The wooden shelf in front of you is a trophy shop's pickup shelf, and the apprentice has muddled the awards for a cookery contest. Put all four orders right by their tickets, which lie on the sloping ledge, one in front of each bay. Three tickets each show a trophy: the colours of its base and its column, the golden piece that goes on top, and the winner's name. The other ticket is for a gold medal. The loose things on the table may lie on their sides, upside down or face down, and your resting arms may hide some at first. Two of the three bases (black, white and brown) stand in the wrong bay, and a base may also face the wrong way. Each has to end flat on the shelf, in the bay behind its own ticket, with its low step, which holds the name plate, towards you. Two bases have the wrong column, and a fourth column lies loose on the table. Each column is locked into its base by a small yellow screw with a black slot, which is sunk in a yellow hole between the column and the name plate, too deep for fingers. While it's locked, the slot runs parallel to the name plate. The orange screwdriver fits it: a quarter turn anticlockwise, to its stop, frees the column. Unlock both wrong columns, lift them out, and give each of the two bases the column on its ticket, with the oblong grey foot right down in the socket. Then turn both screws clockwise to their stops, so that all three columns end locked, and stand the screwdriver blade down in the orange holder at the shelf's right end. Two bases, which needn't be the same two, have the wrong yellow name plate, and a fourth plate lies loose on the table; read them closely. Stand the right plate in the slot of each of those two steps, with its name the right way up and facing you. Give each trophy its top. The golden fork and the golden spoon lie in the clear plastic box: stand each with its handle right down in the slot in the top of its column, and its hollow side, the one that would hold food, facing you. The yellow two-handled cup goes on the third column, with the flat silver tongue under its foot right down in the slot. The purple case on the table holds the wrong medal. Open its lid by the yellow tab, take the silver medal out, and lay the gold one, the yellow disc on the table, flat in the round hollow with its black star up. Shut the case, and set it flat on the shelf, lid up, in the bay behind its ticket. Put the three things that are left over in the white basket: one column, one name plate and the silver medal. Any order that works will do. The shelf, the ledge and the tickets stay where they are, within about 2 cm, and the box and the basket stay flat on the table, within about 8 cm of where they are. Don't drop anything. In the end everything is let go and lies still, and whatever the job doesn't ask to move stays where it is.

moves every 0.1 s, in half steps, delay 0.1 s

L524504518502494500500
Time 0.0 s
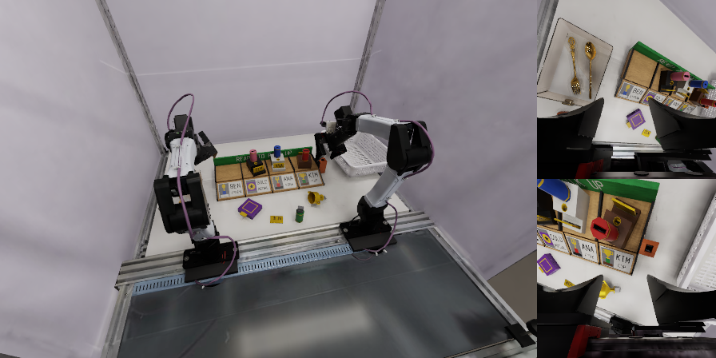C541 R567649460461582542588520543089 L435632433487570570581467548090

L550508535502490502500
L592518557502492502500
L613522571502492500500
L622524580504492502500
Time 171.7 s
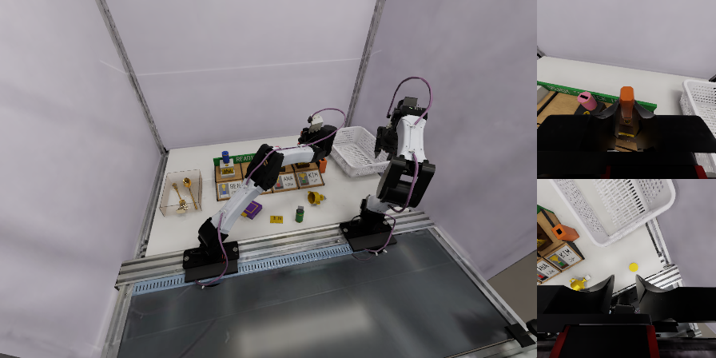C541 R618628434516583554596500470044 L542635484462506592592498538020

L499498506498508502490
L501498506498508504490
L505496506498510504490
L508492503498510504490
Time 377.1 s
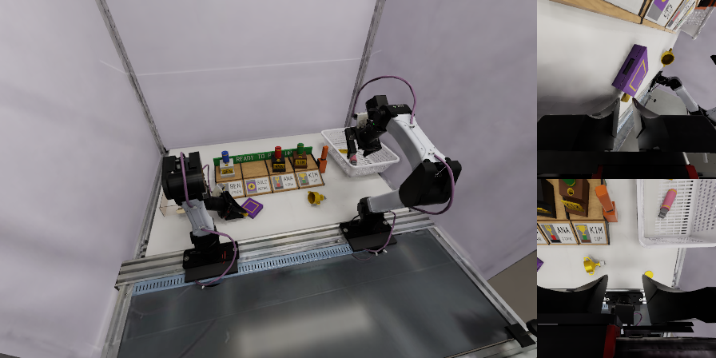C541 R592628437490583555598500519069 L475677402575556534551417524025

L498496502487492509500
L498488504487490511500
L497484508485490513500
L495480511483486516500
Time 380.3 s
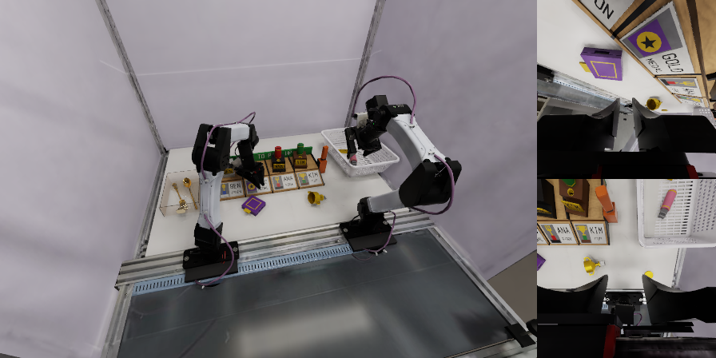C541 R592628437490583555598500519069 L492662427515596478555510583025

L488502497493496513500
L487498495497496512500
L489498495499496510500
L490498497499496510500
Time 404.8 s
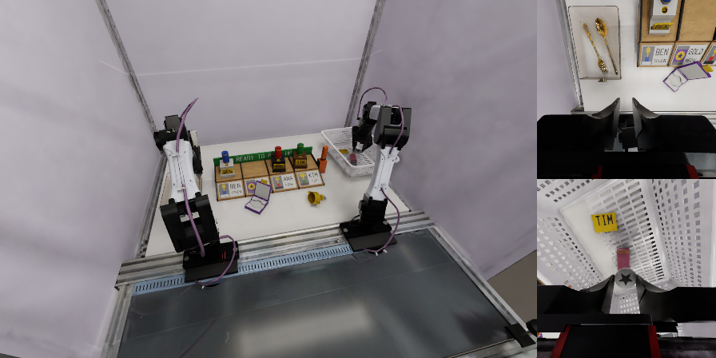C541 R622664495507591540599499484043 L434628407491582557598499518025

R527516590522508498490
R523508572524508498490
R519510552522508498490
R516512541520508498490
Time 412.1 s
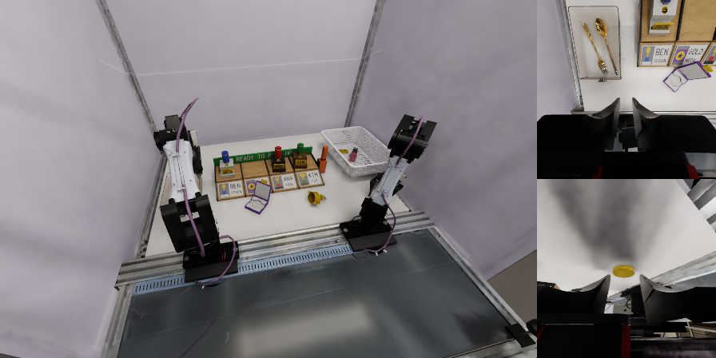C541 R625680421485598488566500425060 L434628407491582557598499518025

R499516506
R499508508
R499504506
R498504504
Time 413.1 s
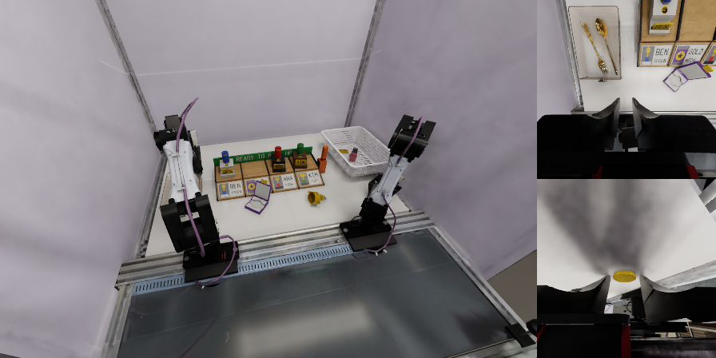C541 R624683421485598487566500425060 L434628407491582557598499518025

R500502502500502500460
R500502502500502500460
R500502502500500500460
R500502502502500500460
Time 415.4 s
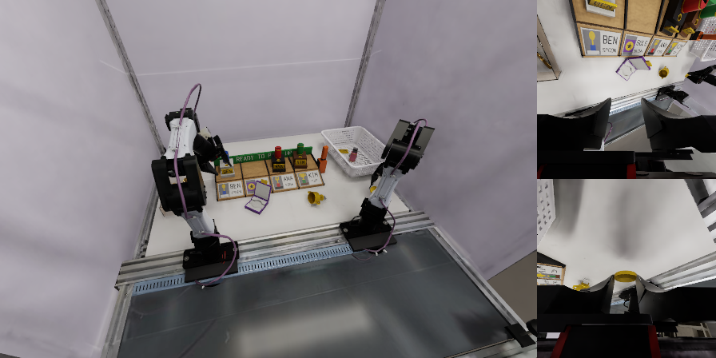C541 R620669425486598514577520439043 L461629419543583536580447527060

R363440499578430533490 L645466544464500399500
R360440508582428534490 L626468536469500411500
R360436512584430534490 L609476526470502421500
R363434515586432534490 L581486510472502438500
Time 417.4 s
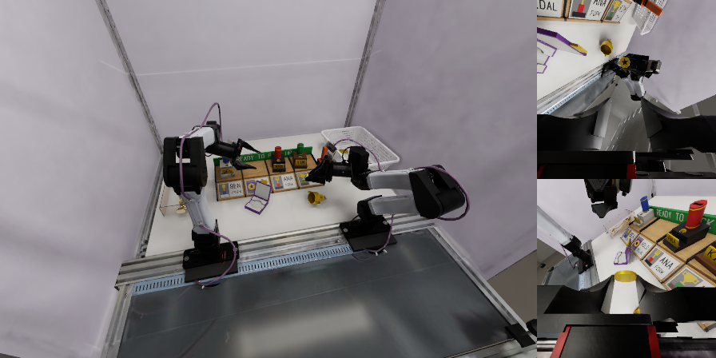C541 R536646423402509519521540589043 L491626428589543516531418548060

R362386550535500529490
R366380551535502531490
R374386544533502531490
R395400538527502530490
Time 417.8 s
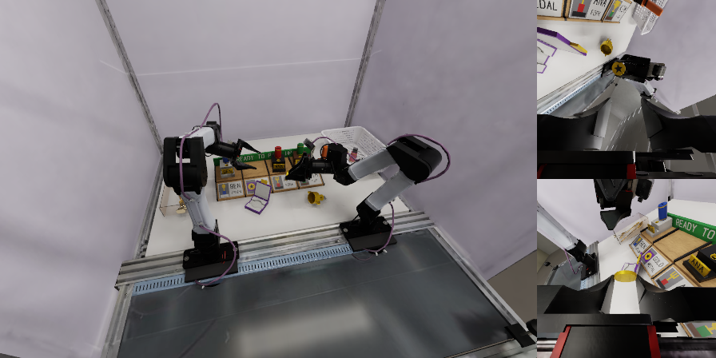C541 R515640424401503510511536593043 L491626428589543516531418549060

R413410535523504526490
R437418534520506524490
R451420531520506522490
R469428529518508520490
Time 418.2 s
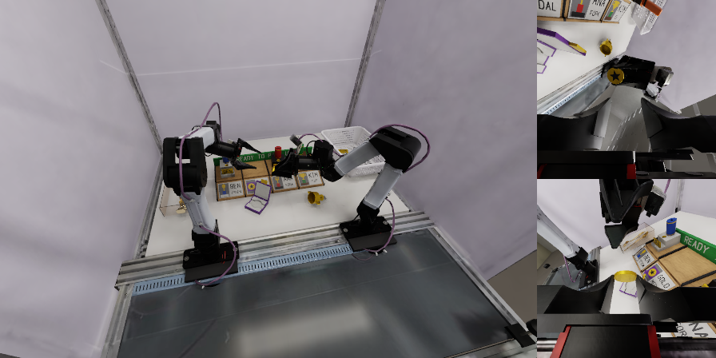C541 R505637425400499507506533594043 L491626428589543517531418548060

R480434526516510517490
R488438525514510517490
R490440525514510517490
R490440525514510517490
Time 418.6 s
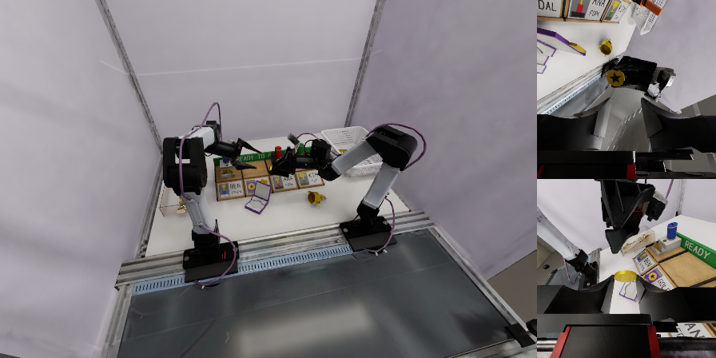C541 R503636426400498506505533594043 L491626428589543517531418548060

R490440525514510517490
R492446521513508515490
R497460514509506511490
R501478506507504505490
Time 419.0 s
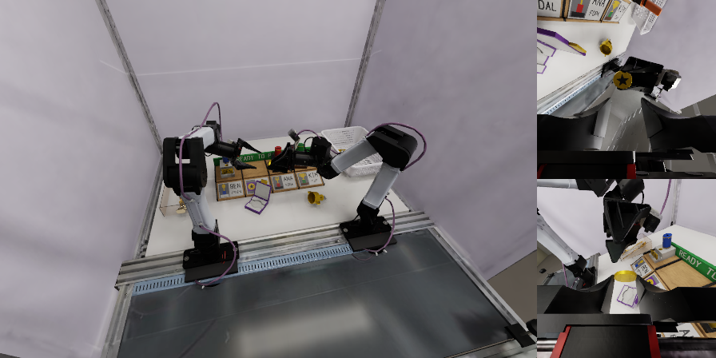C541 R501630428401492510507528596043 L491626428589543517531418548060

R502488502
R502492500
R502494498
hold
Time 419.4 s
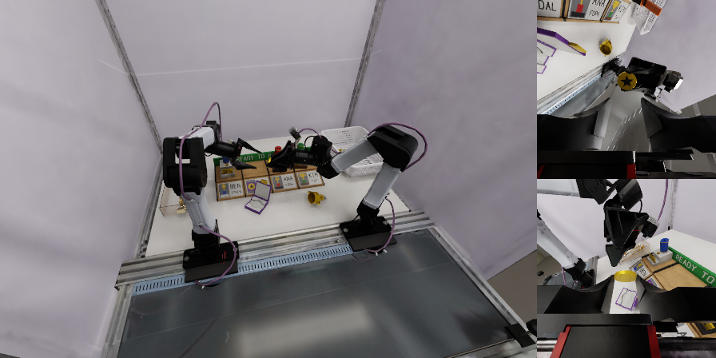C541 R501629429401490511508528596043 L491626428589543517531418548060

hold
R500504498
R500504498
R500504498
R500504498
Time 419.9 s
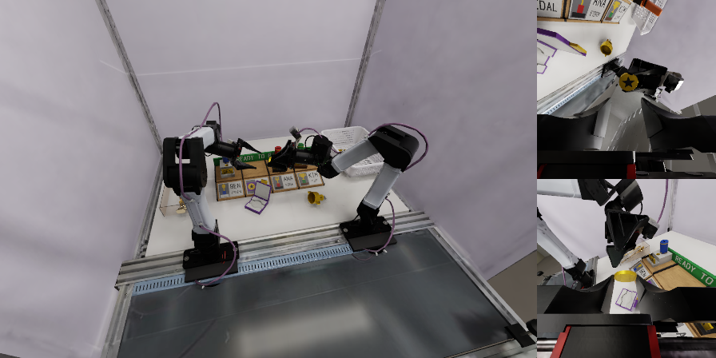C541 R502628429401490511508527596043 L491626428589543517531418548060

R500506498
R500506498
R500504498
hold
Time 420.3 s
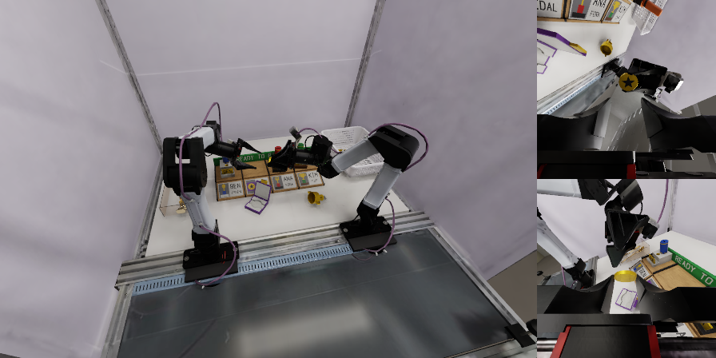C541 R502628429401490511508527596043 L491626428589543517531418548060

hold
hold
hold
hold
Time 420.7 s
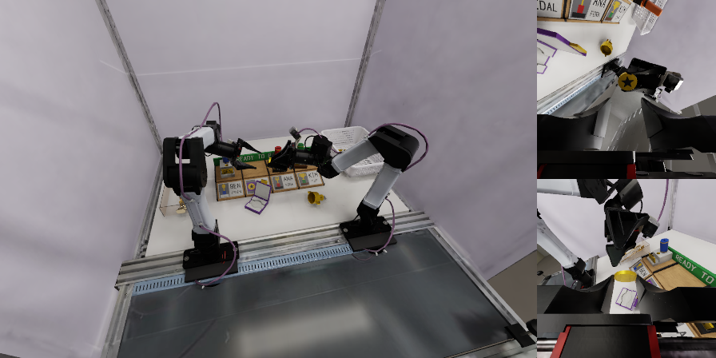C541 R502629429401491511508527596043 L491626428589543517531418548060

L515506513
L528510523502500500500
L539514524
L539518524
L534522523
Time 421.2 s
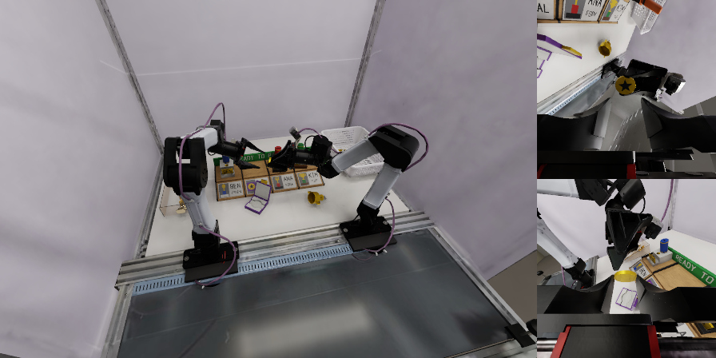C541 R502629429401491511508527596043 L496626429589543516532417546060

L530522523
L528522519498498500500
L528522515
L519518512
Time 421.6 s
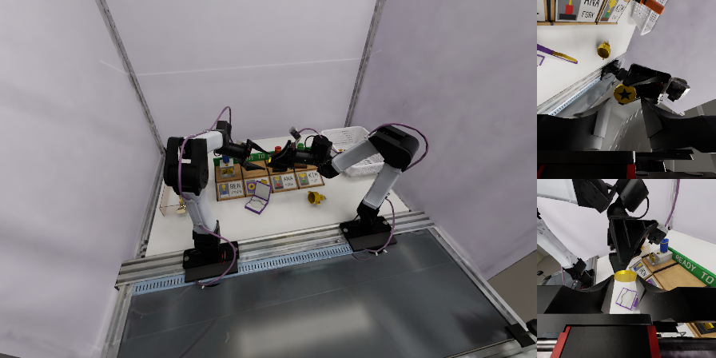C541 R502629429401491511508527596043 L501629430589543515532417546060

L509516511
L503510512
L499508512
L499508510
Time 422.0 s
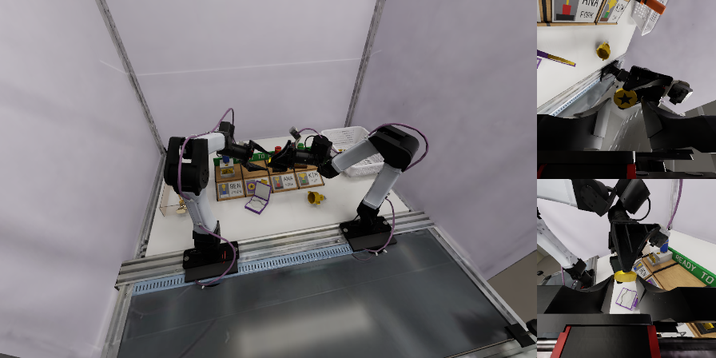C541 R502629429401491511508527596043 L502630430589543516532417546060

L499510510
L499508508
L499508506
L498504504
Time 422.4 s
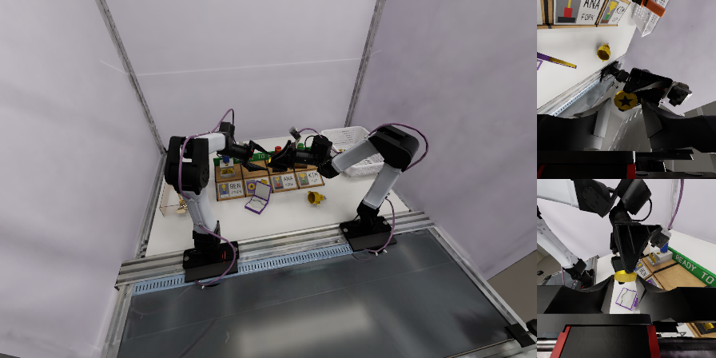C541 R502629429401491511508527596043 L503630431589543516532417547060

hold
hold
hold
L502498500500502500460
L500498500500502500460
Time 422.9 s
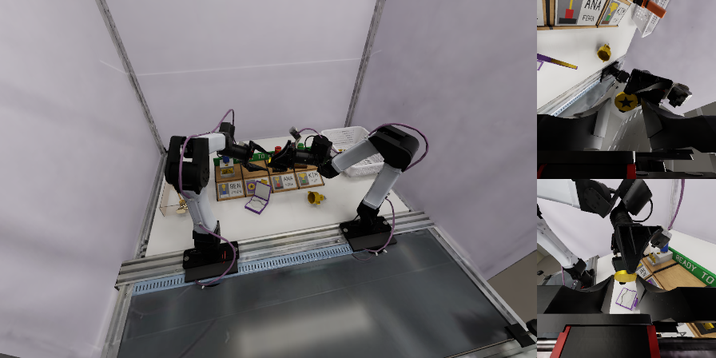C541 R502629429401491511508527596043 L503631431589543516532418547050

L500498500500502500460
L500496500500502500460
L502496500500502500460
L502496500500502500460
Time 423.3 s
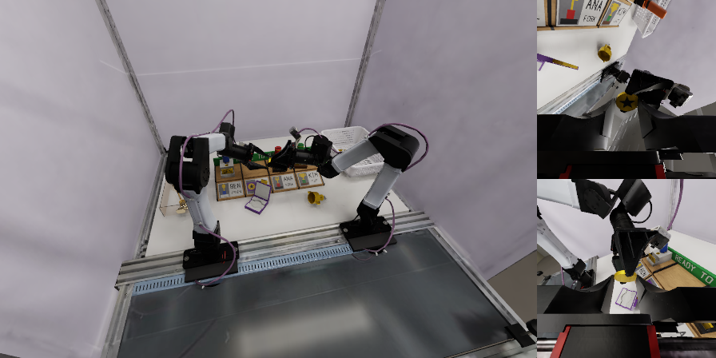C541 R502629429401491511508527596043 L503631431589543516532418547043

L500494500
L500494500
L500494500
L500496498
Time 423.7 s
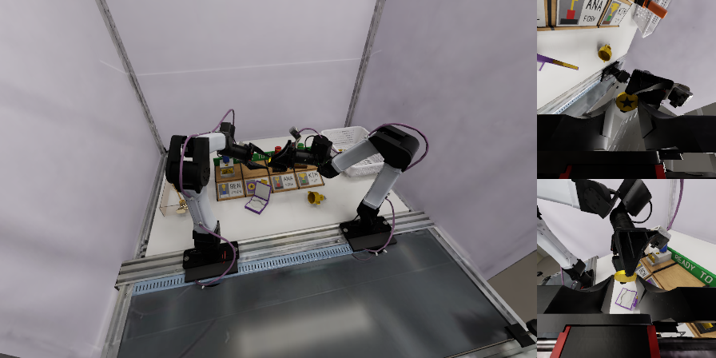C541 R502629429401491512509527596043 L503631431589543515532418547043

L500496498
hold
L500496498
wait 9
R500502500500498500517
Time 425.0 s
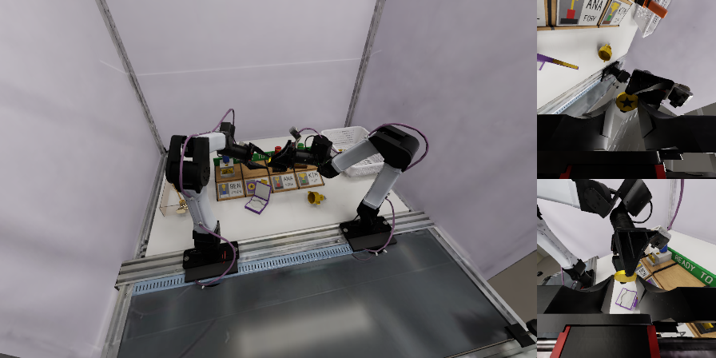C541 R502628429401490511508527596043 L502631431589544515533418547043

R500502500500498500517
R500502500500498500517
R500502504
R501502508
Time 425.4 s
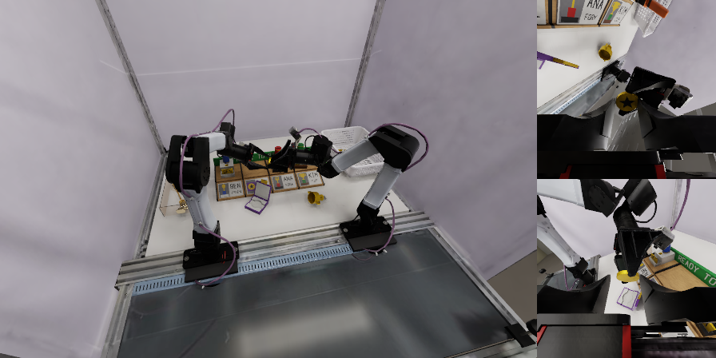C541 R502628428401490508505527596059 L502631431589544514533419548043

R501502508 L502496502
R501502508
R501504508 L500496502
R501502508 L500496502
R528506503
R556510499498500498500
R580526496493504491500
R592540491488506485500
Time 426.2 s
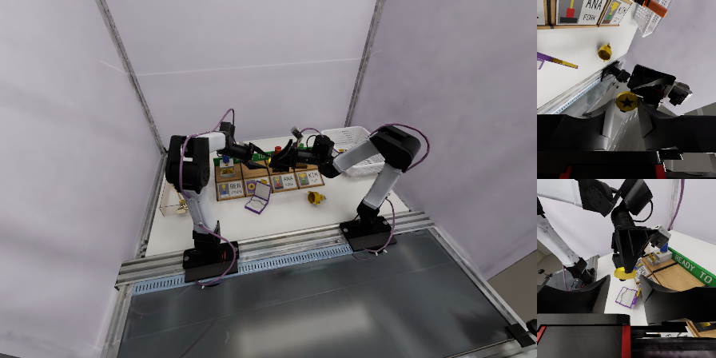C541 R505628429401490511508526596059 L502631431589544515533418547043

R587544485480510476500
R583554488472516465500
R585556488468520459500 L491524491510508517490
R589560489467524453500 L484546481521518534490
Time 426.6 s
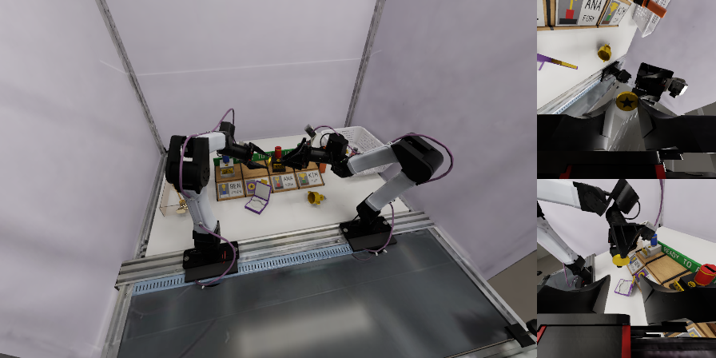C541 R519626430402496519517529594059 L502631431589544515533417546043

R596568495465530449500 L474566478535528555490
R598568498463534447500 L468584477543536570490
R606558500463538445500 L461596476548542582490
R614552499462540443500 L455606474551544589490
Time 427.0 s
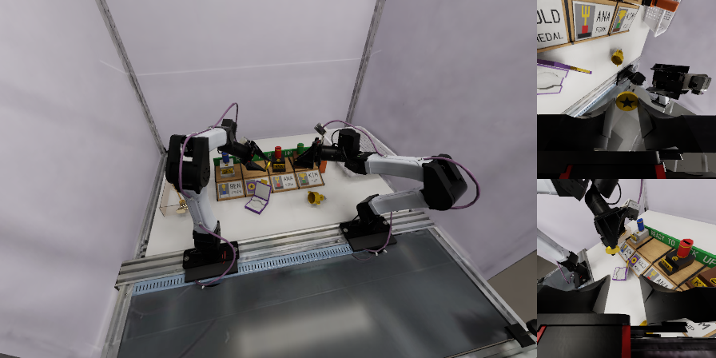C541 R531628430406513532535533588059 L501635429581557515552419526043

R630552495458544438500 L449608475551544593490
R642556492455548434500 L444604477556544595490
R662552490453554428500 L442598480557544593490
R675548485451558426500 L442598478557544593490
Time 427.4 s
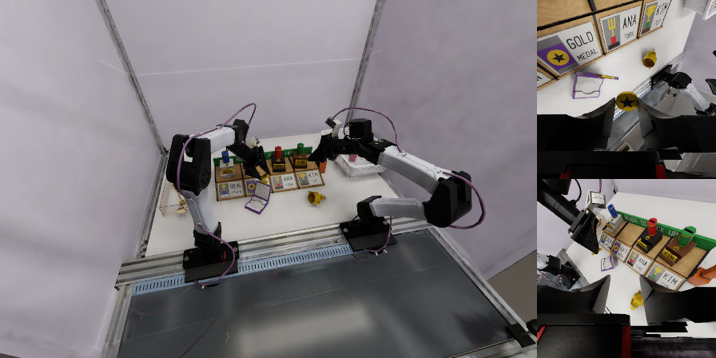C541 R551626435425540553565531569059 L498647424556581519583446487043

R681538484451560426500 L444610483551544585490
R677532485451560428500 L449616489546544580490
R655534483452552436500 L455614494536536565490
R637534481454544444500 L462604498529528553490
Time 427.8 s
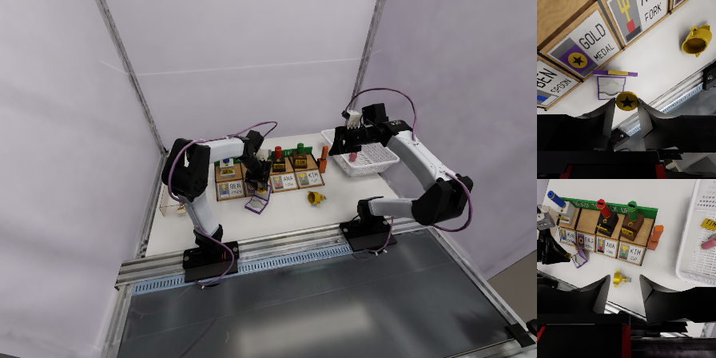C541 R572624438456563564589519543059 L495660419534591525589477461043

R606528478464534457500 L470584505520518538490
R582520476471526467500 L473574509513508527490
R558516476478516476500 L473562509506502522490
R544510480482512482500 L472558501502500520490
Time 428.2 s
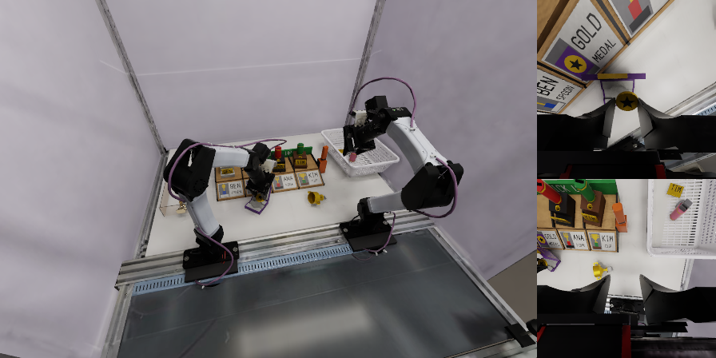C541 R588626439482578560597506523059 L494669418526592530586492450043

R528510481485506487500 L474544499500500518490
R518512482487504491500 L476536496500500516490
R510510481489500493500 L475532494500500516490
R508510481491500495500 L475532492498500516490
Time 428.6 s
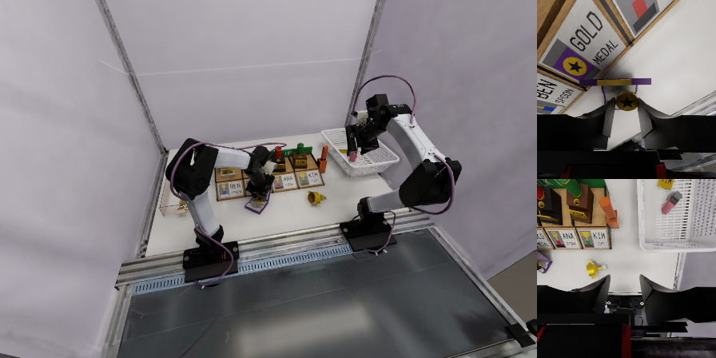C541 R591626439488581558598501519059 L494672419525592531586493450043

R506508483492500497500 L473532493498500516490
R506508483492500497500 L475532490498500516490
R505508485492500497500 L477528492497500514490
R503504490 L483518494499500510490
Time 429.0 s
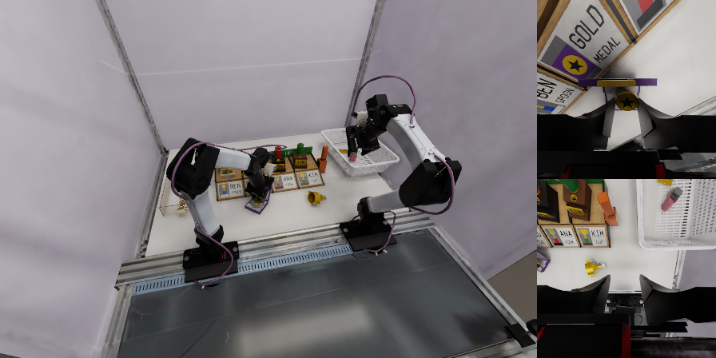C541 R592627437489582556598500519059 L492675418520593530587497450043

R501502494 L492506501
hold
hold
hold
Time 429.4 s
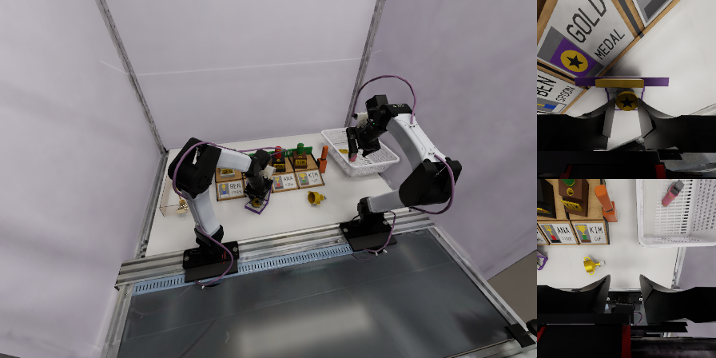C541 R592627436490583554598500518059 L490676418518594530587500450043

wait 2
L498502502
L494506505
L494510505
L494516503
L496518502
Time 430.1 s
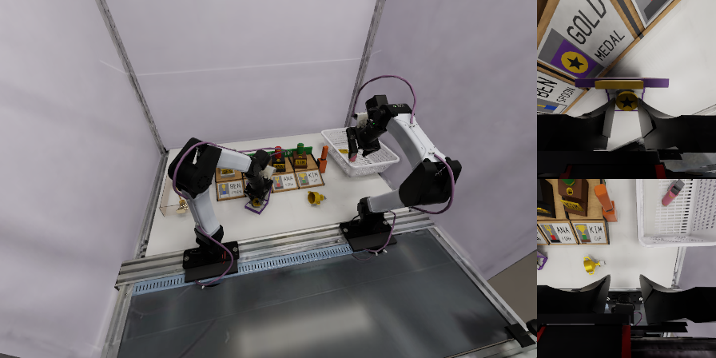C541 R592627436490583554598500518059 L490677418518593531586500449043

L496518502
L498512504
L498506504
L498504504
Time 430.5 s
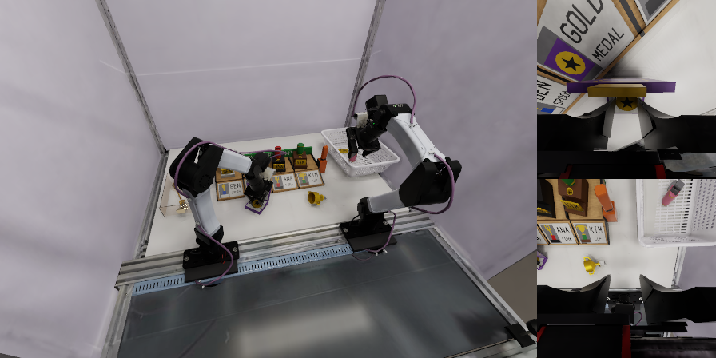C541 R592627436490583554598500518059 L490678418518594530586500449043

L498504504
L498504504
L498504504
L498504502
L498504500
L496504496
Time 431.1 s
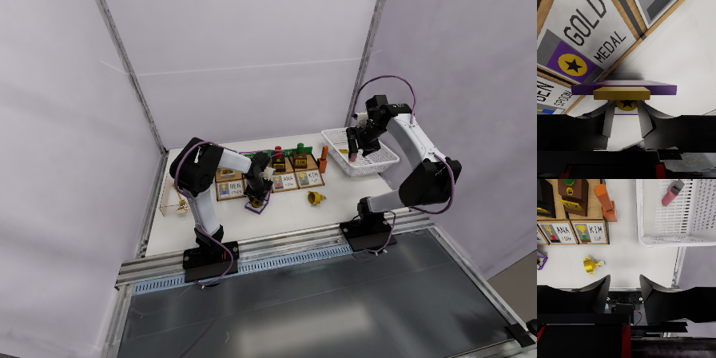C541 R592627436490583554598500518059 L490679419519593531586500449043

L496504496
L496504496
L498504496
L496504496
L498504496498502502518
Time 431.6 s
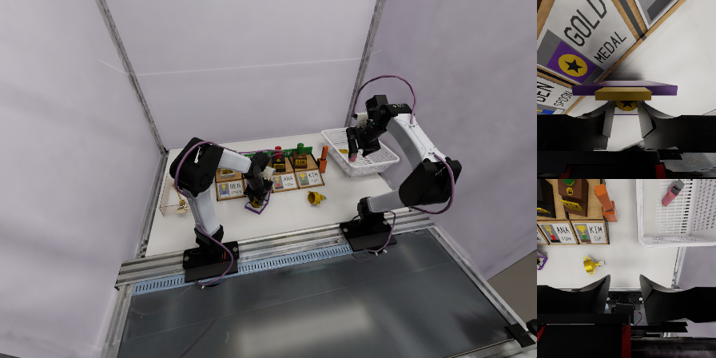C541 R592627436490583554598500518059 L490679419519593531586499450043

L498504496498502502518
L498504496498502502517
hold
L500496500
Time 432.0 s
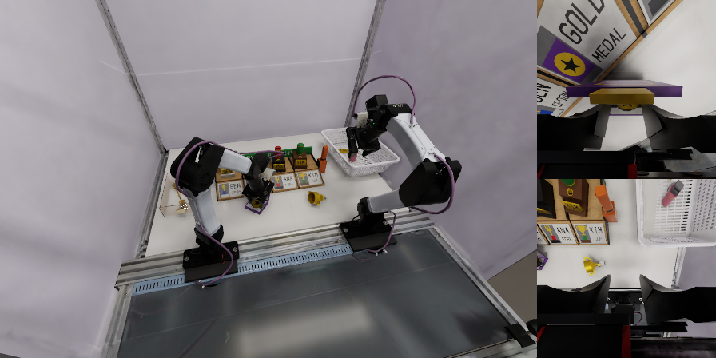C541 R592627437490583554598500518059 L490680418518594530586499449059

L500496500
L500496500
L500496500
L500496500
L492470483496500502500
L483446466492500505500
L483422468490500505500
L492402485492500503500
L511398513490500505500
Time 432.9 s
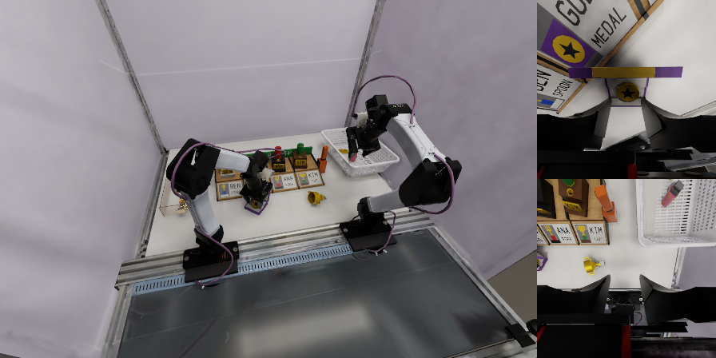C541 R592627437490583555598500518059 L487675414516595526586500449059

L521404530485500508500
L526412540481500510500
L526422540475500512500
L523426532475500512500
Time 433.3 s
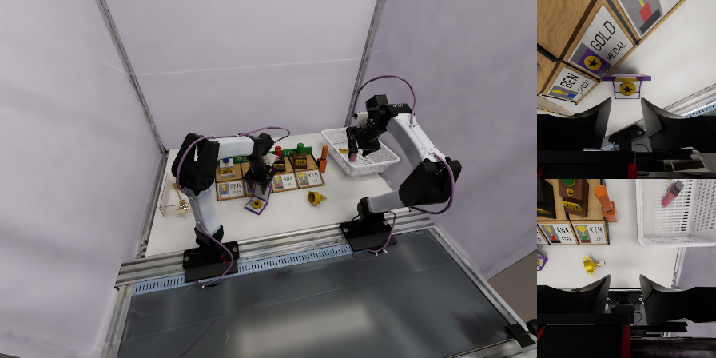C541 R592627437490583555598500518059 L492661422514596523586500449059

L523426528475500512500
L525436528481500510500
L527448530483500508500
L525486528484500506500
